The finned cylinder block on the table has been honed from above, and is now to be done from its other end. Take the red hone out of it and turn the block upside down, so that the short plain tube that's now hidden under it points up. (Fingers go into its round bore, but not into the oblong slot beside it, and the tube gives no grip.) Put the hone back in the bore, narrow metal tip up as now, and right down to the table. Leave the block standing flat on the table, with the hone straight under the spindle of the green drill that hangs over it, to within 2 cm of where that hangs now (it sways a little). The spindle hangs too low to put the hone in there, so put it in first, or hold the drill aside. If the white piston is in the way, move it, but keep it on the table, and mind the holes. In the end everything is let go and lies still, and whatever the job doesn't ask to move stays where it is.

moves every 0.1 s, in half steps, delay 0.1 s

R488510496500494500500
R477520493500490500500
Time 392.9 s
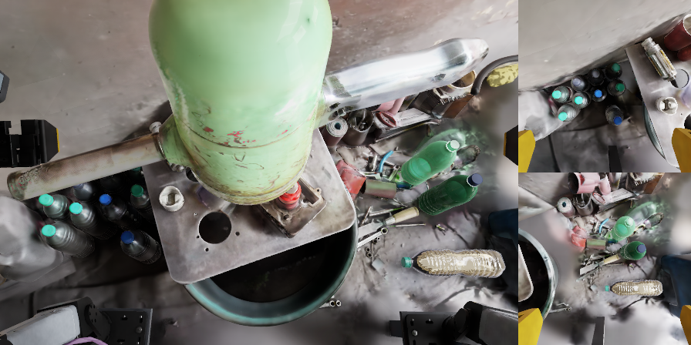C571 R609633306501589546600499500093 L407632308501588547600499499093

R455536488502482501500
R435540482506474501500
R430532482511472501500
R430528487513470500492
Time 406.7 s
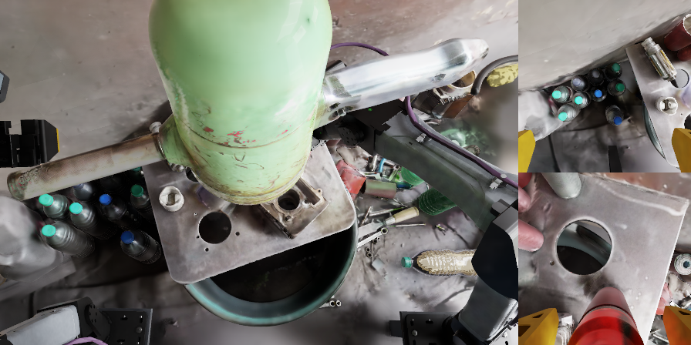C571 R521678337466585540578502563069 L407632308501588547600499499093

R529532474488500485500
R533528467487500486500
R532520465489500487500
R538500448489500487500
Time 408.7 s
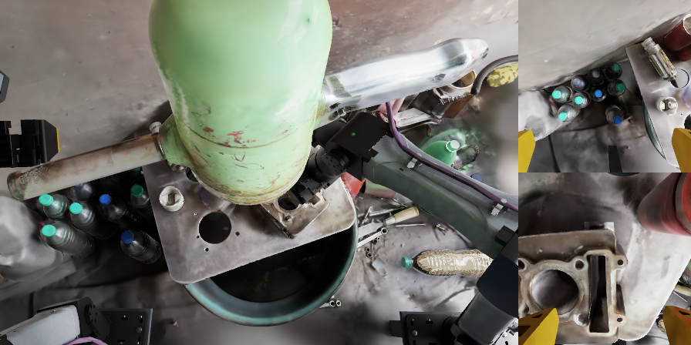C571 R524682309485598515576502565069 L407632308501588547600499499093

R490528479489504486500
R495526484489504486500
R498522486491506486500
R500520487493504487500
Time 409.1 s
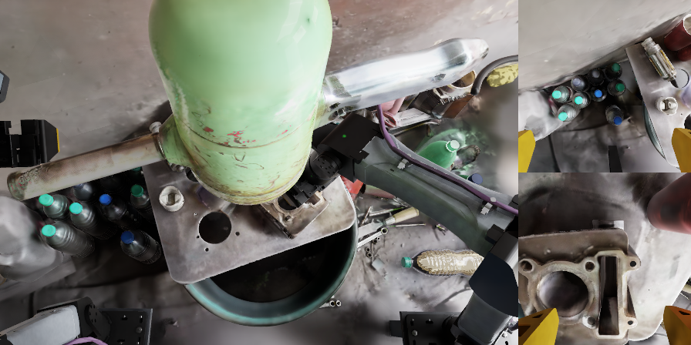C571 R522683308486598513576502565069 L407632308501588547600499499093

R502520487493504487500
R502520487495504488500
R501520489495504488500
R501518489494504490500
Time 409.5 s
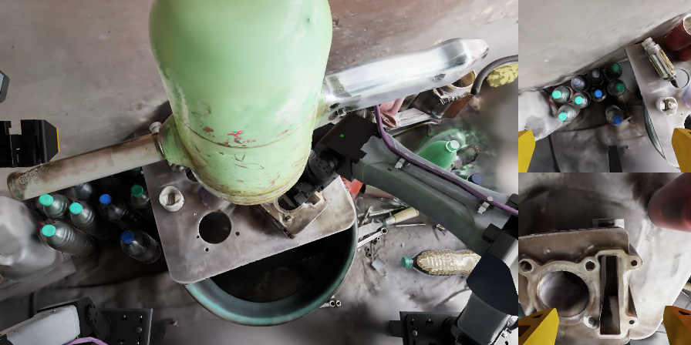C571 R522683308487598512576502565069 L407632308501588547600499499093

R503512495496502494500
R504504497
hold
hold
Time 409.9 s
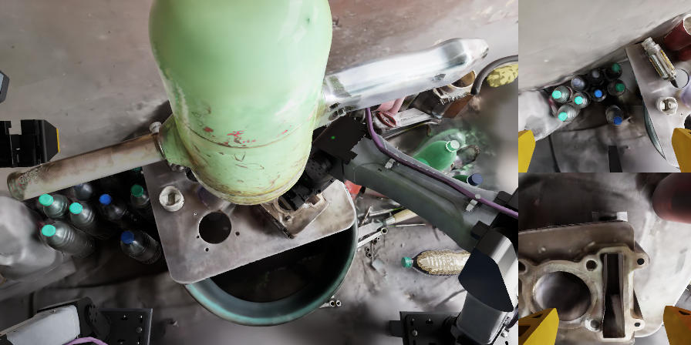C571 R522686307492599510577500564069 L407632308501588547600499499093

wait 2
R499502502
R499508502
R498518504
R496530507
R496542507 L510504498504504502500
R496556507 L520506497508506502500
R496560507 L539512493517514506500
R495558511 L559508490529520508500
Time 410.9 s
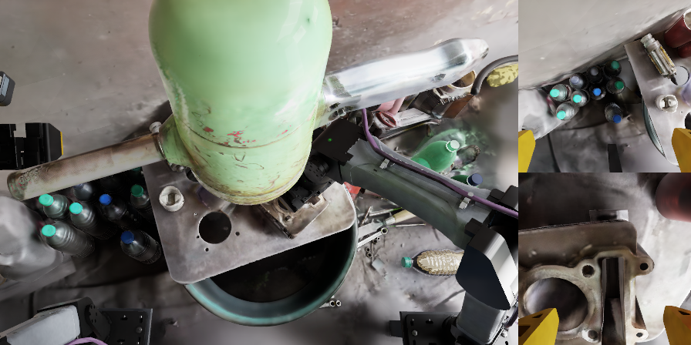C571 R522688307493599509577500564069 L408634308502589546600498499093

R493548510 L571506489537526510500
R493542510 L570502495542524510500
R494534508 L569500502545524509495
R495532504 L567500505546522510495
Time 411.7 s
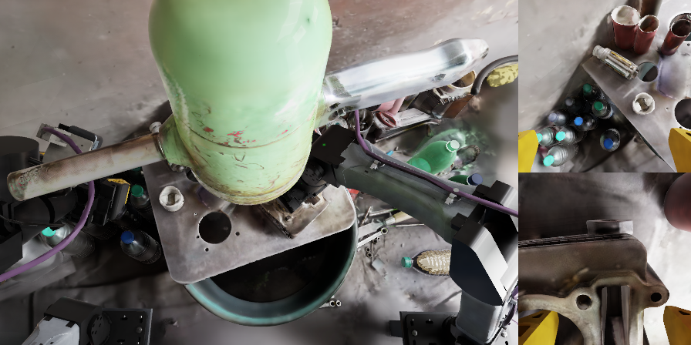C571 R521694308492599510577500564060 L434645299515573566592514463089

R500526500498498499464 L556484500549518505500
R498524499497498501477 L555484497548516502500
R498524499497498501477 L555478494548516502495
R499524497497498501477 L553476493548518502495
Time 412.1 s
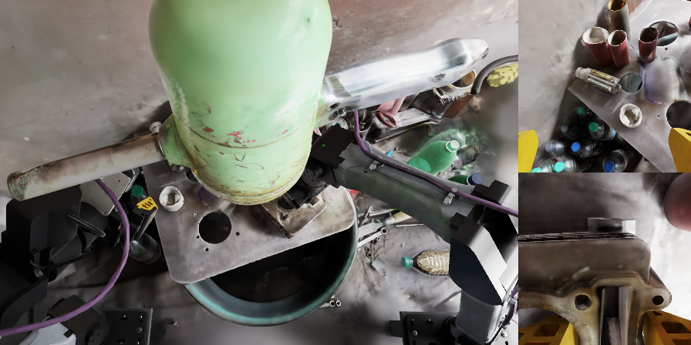C571 R521695308493599511577499564039 L443648295523564574584525452089

R498524499 L551474492548518502500
R499522497 L548474491548518502500
R499514497 L548472489549520501500
R500504496 L548470486549520501500
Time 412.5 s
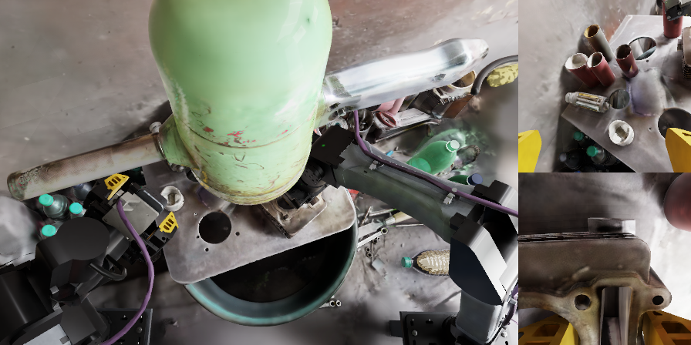C571 R521695308493599511577499564039 L455651290535550579573539443084

R503490490496498503490 L548468486549520501500
R506474488495500504490 L547466484549520501500
R514464478492502512490 L545464483547520500500
R521456472490504520490 L546464481546522499500
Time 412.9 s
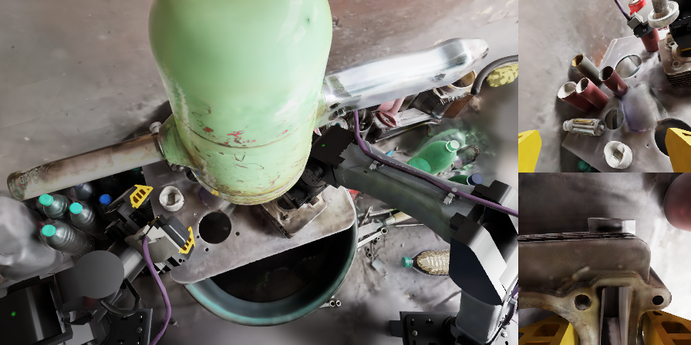C571 R521695308493599511577499564039 L463653285547538580560553440084

R526448462484506530490 L544462480546524499495
R526438455478508543490 L545462478545524496495
R518428453473510553490 L544462475545526496500
R507418452471512561490 L546460472545526496500
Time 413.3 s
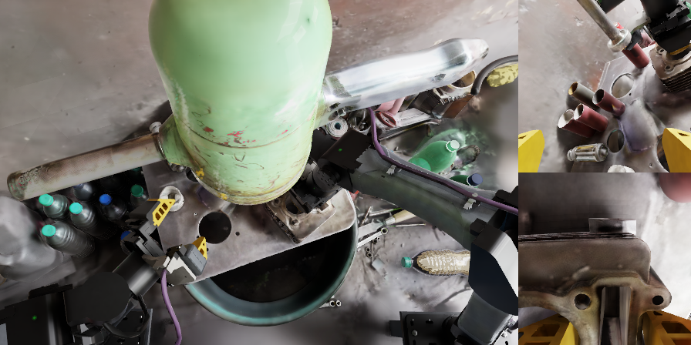C571 R527695304488599507579505562039 L471654281558527577547566442080

R492408449472512567490 L543458473545528496500
R482396448471510573490 L544456471543530495500
R471386447473510578490 L545456469543532495500
R462374447474510581490 L548460464542536497500
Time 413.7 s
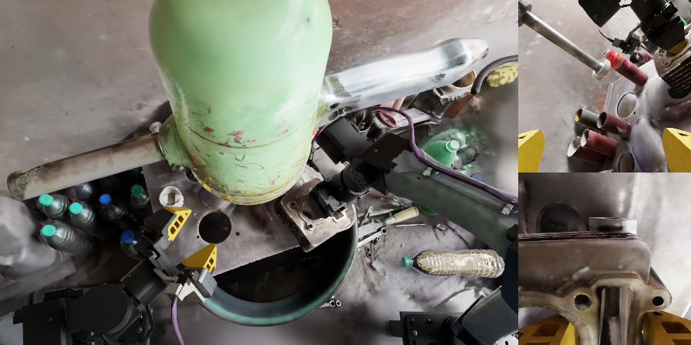C571 R534694299474596497582524552039 L476653277567515572537578449080

R454360449478510587490 L551466461541538499495
R445362463485504578490 L538468470530528498495
R438364481495500572490 L525468477522520493500
R431368498503496564490 L514466485513512489500
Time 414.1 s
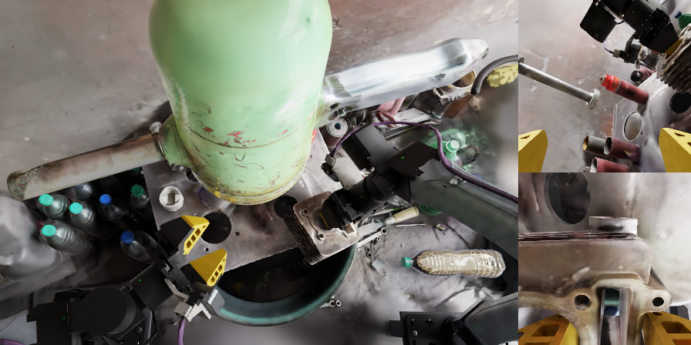C571 R538693292462592487582540541039 L482652274577509564526586457075

R432370501506496562490 L510472489508508488500
R437356492503500573490 L519478481516516495500
R437356492503500573490 L518482482515516497500
R437362490502498571490 L514486485511512497500
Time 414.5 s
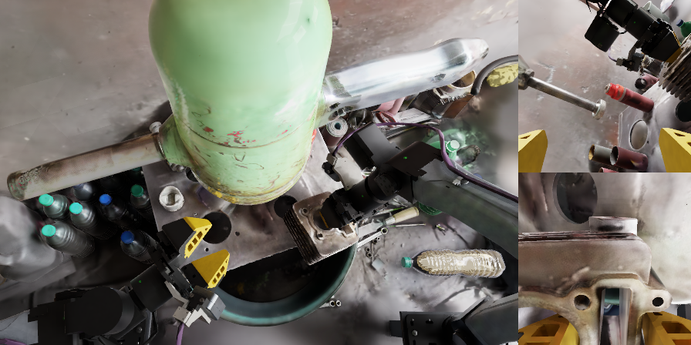C571 R537691291458590487581544538039 L484650272579505561526588460075

R438362477497498575490 L520486483517518497500
R440360464489500582490 L527486478524524501500
R443364466491498579490 L523488481521522502500
R440366476497494572490 L515484488514514498500
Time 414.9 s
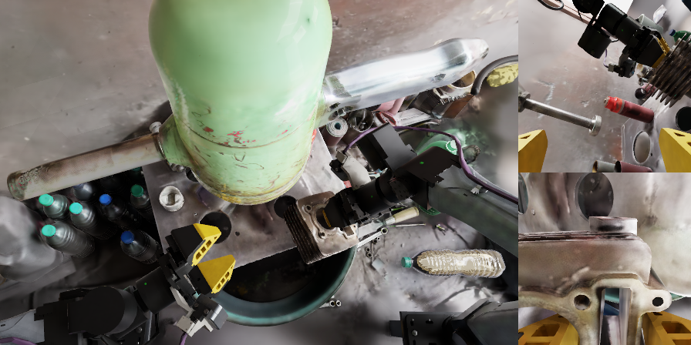C571 R537688290449585487579552533039 L486650270584503554521590463075

R435352478497496580490 L516480486520518497500
R436360481501494577490 L514482491515514497500
R440362481501492572490 L510486494513510497500
R439368487506488568490 L505486496507506495500
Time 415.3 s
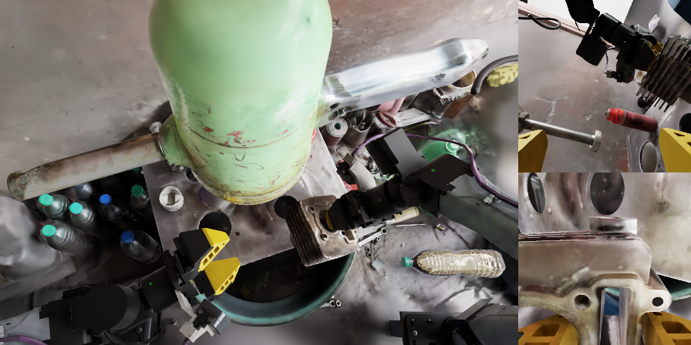C571 R537685287441580487576560525039 L489650268588502547515594469075

R438354480500492579490 L512484490515512497500
R440356481503490578490 L511486492513512496500
R442356481505488574490 L507488495511508497500
R441360488509484570490 L502486496507504495500
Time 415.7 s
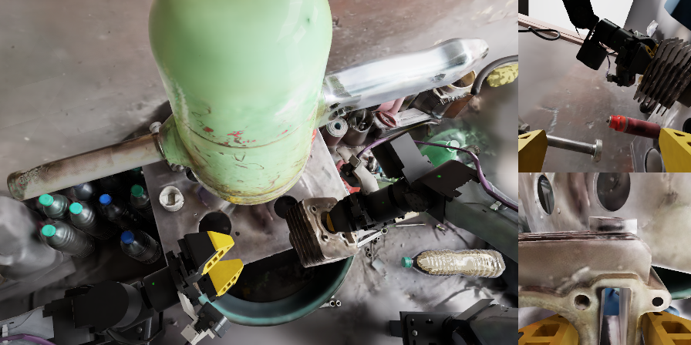C571 R536684286437577487574564520039 L490650267590501543513595472075

R441364492511484566490 L501484498505502494500
R441350479505488579490 L510486494514512498500
R442350477505488577490 L510486494513512497500
R444356478506486575490 L507488495511510497500
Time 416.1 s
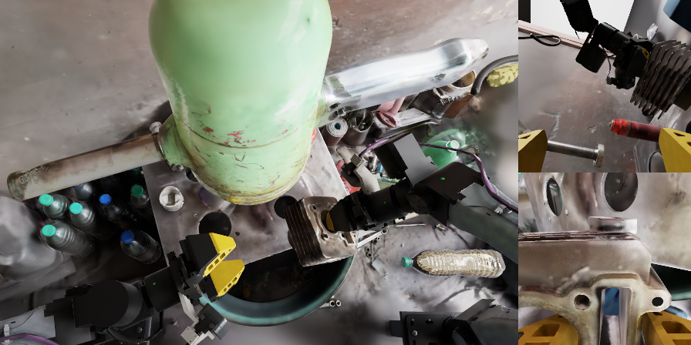C571 R535681285433573488571568517039 L491649267591500541511596475075

R442352468499486580490 L514488489516516499500
R448366471500484574490 L511488492514512498500
R447352459496486581490 L518490491520518501500
R449354467504484576490 L514488491516514499500
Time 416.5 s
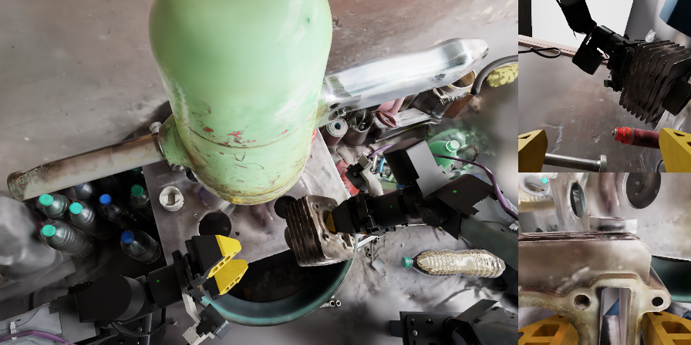C571 R534678283425566490565575510039 L493650266594500535508598480075

R450356474510480573490 L508484493513510497500
R451360482514474568490 L504480493507506495500
R448348471512478578490 L511480492514512498500
R450354470512478573490 L510480494513510497495
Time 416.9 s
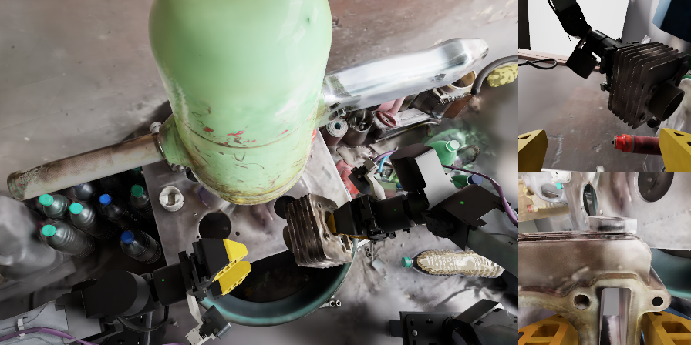C571 R533675282421560492560580504039 L495651265595501530504598483075

R455356470516474569490 L508478497511508497495
R457356478521470565490 L505474498507504495500
R458360481526468563490 L504474502505502494500
R454344467522472574490 L511472501508504493500
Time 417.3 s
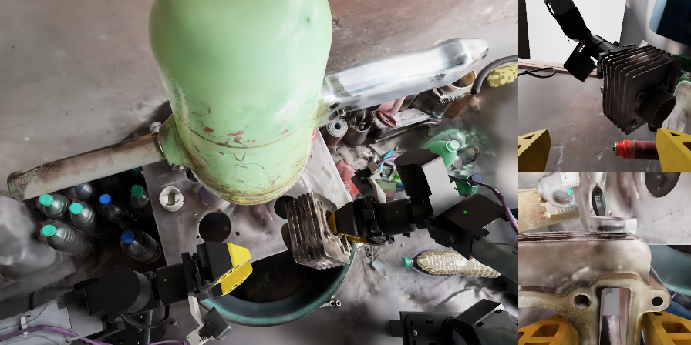C571 R532674281417555494555583496039 L496652264597502526502599487071

R455346466523472573490 L513472502508504493500
R457352465523470568490 L510472503505502494500
R456348459520470571490 L513468500508504493500
R461362462521472565490 L511470501507504495500
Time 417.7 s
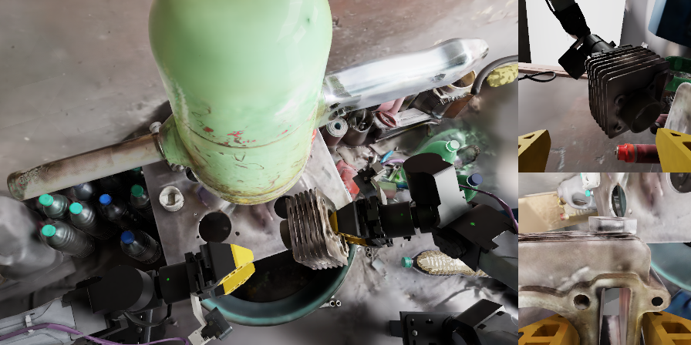C571 R530668280411545496546589493039 L497652264597502524501599488071

R464358457520476566490 L515470501505502494500
R466362462527472561490 L513472502504500493500
R465354464531474563490 L513474502504500493500
R470358471535472559490 L510474503504500493500
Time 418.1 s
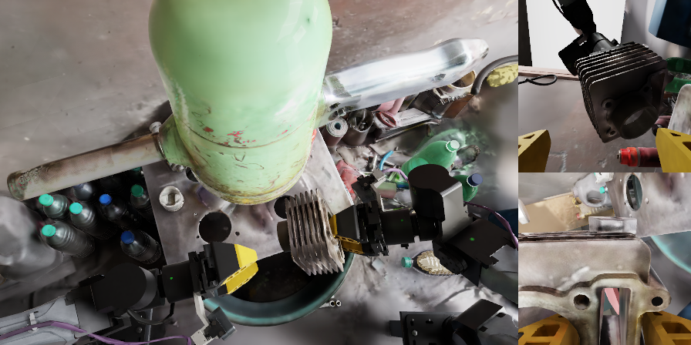C571 R528666277407537497537592483039 L498652264597502523501599490071

R472356467537476559490 L510472503504498493500
R474354467540476559490 L513472502504498493500
R478360468543476556490 L510472503502498492500
R480362474547476553490 L509474500501500494500
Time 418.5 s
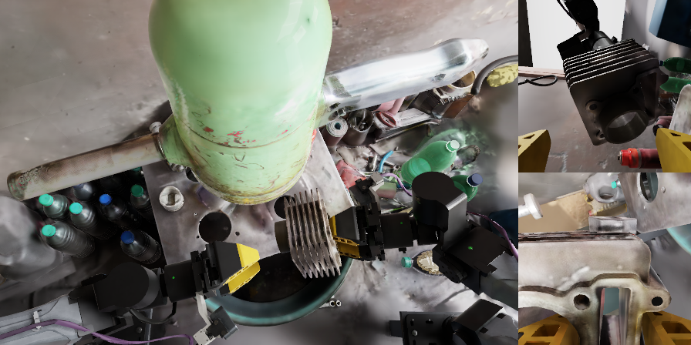C571 R526663275404529496529593477039 L499652264597502523501600490071

R481362477548480551490 L508474502502500492500
R480362474550482552490 L511474501503498495500
R482360470549482554490 L511474501503498495500
R482360473549484554490 L511474501501498494500
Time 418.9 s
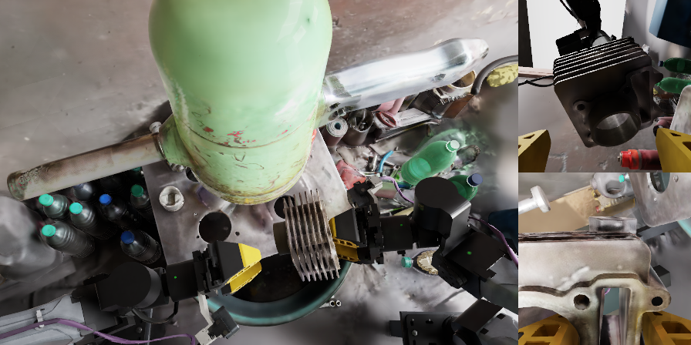C571 R525661274403525495525593474039 L500652264597501522501600490071

R484356478550488555490 L510478503501498494500
R486358484552488552490 L510480503
R487362486556490549490 L508478502503498495500
R489366490557490547490 L505474503503498495500
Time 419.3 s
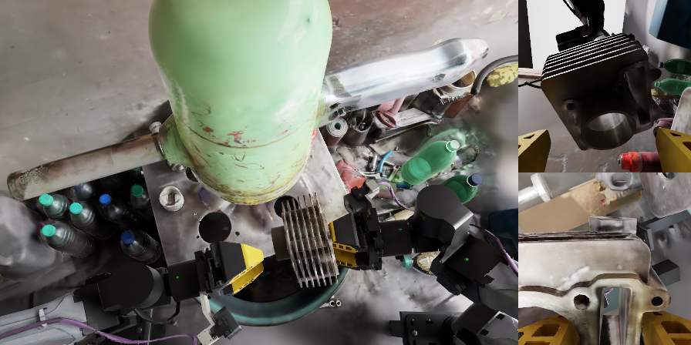C571 R524660271402520494521593471039 L500652264598501522501600490071

R490370493558490545490 L505474503501498494500
R492372494558492545490 L505476503501498494500
R492372494558490545490 L504482502
R492376494556492544490 L503490504
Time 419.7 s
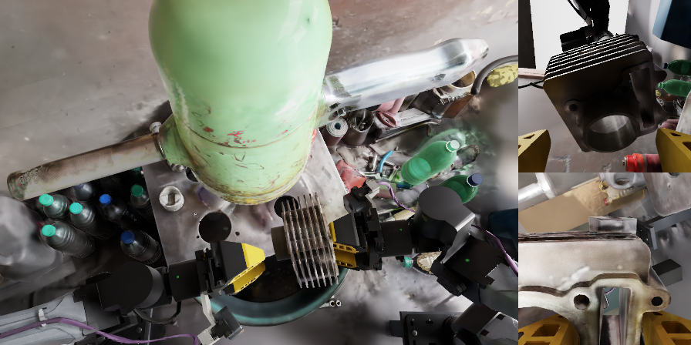C571 R524659271402519494520593471039 L501650264598500522502600491071

R491388495553492541490 L501496503
R492404498547494535490
R494418504539496529490
R495430511535500525490
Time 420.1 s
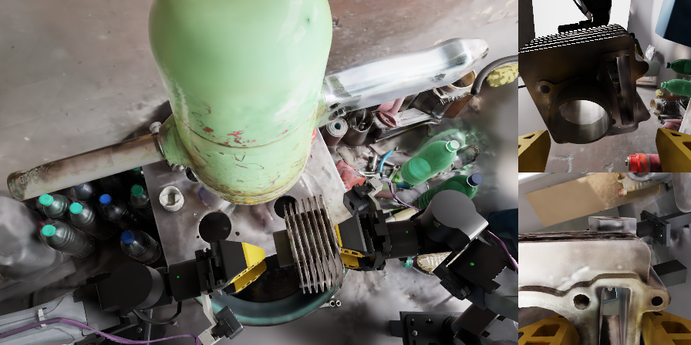C571 R523652269401512491513597481039 L501649264597499522503600491071

R494438515531504523490
R494446515528506521490
R497458514521506515490
R498470513516506513490
